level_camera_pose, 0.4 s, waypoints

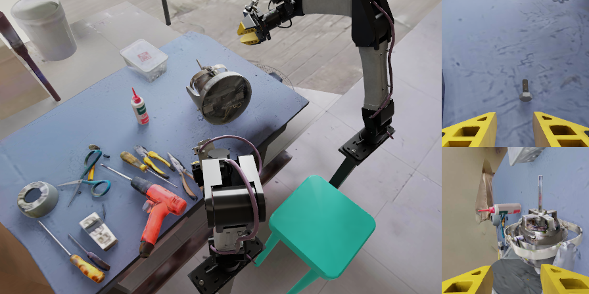R 77 657 876, -88 36 -30, 31 93 21, 35. L -54 821 468, -35 55 76, 91 2 41, 27. Camera 840, 0 84 54, 100 -1 0
R519664469412536470531593521035 L487705367465555576591502541027

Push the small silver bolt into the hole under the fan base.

L486708373465553577591501540026
